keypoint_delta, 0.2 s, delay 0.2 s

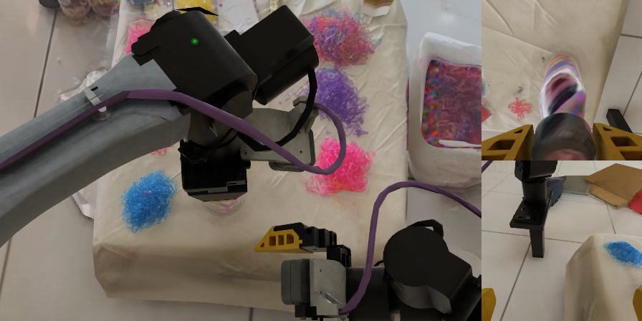R 17 745 88, -95 31 3, 0 -7 100, 92. L -34 712 228, 1 100 1, 6 1 -100, 38. Camera 1080, -1 95 31, 100 1 0

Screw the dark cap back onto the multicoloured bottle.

R500501500501500496501500505 L497506498494497452489502534
